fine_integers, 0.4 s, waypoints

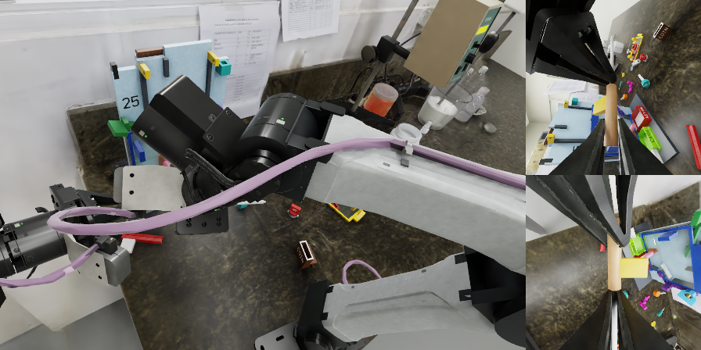R 219 -60 222, 47 17 -86, 87 -22 43, 5. L 238 5 213, 26 -95 -18, -32 9 -94, 13. Camera -34 6 597, 54 -41 -74, -41 -89 20
21895,-6024,22225,22076,18435,7296,539,23812,457,21340,6551,-23079,20085,1254

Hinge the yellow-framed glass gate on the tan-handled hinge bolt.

21868,-6096,22189,22027,18446,7428,1846,23801,479,21485,6500,-23062,20172,0
